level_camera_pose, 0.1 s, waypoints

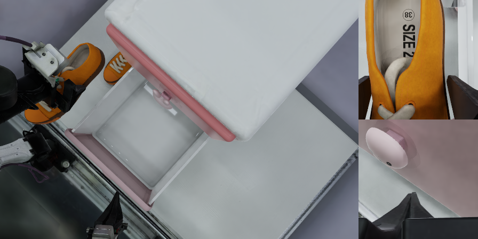R -185 682 -184, 8 17 98, 100 -1 -8, 0. L -267 550 137, 48 63 61, 73 9 -68, 72. Camera 870, 0 100 6, 100 0 0
R454671204508517598600499492000 L433638284548563561573509432072

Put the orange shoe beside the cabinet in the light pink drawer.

L442634273561568541546511412031
